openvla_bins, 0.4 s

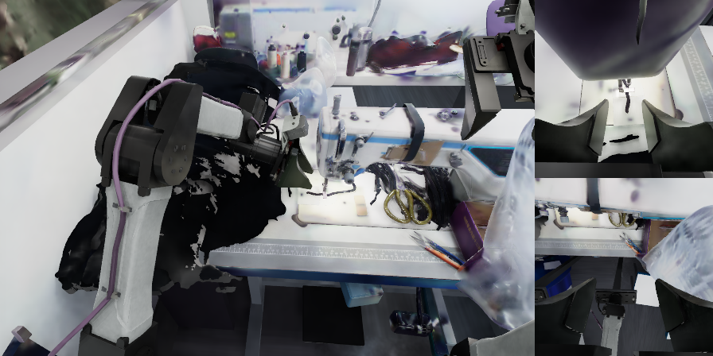R 314 -67 400, 6 32 95, 100 2 -7, 87. L 96 -5 700, 95 31 10, -15 69 -71, 49. Camera 550, -4 -71 -71

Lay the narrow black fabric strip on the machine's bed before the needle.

128 128 128 128 128 128 255 137 143 139 128 128 128 141
